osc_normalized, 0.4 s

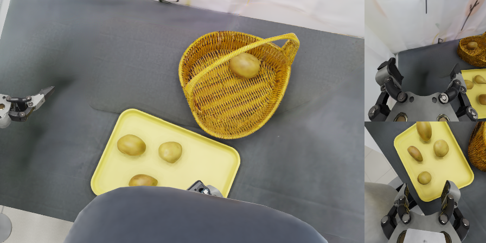R 174 -15 94, 30 59 -75, 80 -58 -14, 88. L 350 357 229, 93 -23 -28, -24 -97 0, 121. Camera 191 13 1034, 16 4 -99, 23 -97 0

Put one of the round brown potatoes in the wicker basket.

[-0.037, 0.013, -0.011, -0.001, 0.013, 0.013, -0.46, 0.000, 0.000, 0.000, 0.000, 0.000, 0.000, -1.00]
